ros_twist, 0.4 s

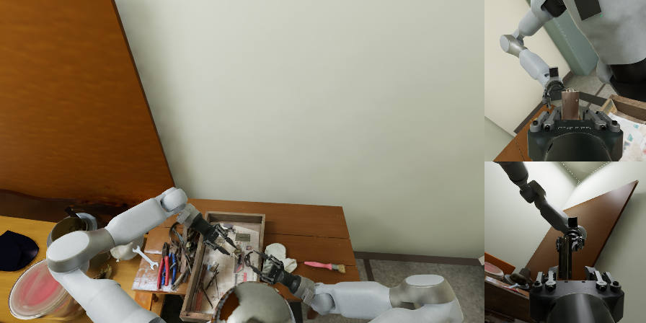R 320 -6 251, 37 89 26, 74 -45 50, 50. L 329 70 286, -44 -81 -39, -63 59 -51, 32. Camera -49 13 1200, 68 4 -74, 6 -100 0

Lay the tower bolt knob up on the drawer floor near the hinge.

right_twist: {linear: {x: 0.011, y: 0.021, z: 0.005}, angular: {x: 0.14, y: -0.08, z: -0.02}}
right_gripper: {position: 0.050}
left_twist: {linear: {x: -0.001, y: -0.014, z: 0.026}, angular: {x: -0.10, y: 0.13, z: 0.07}}
left_gripper: {position: 0.014}
